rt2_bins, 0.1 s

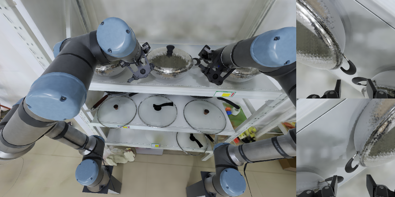R 383 -185 941, 80 9 -59, 28 82 50, 49. L 387 124 943, 79 -2 -61, -34 82 -46, 44. Camera -121 45 1239, 66 4 -75, 6 -100 0

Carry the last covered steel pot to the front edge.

0 127 128 129 129 128 128 89 127 128 129 128 128 128 91
